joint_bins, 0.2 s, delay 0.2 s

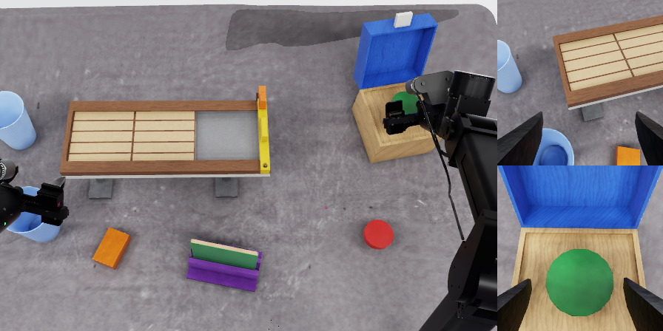R joints -14 106 78 -19 -18 -17, 492 -390 115, 69 11 -71, 16 -99 0, 75. L joints -2 60 59 -40 9 9, 311 262 232, 73 -22 -64, -28 -96 0, 72. Camera -13 -14 928, 43 -6 -90, -6 -100 4

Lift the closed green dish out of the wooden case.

128 128 128 128 128 128 220 128 128 128 128 128 128 208
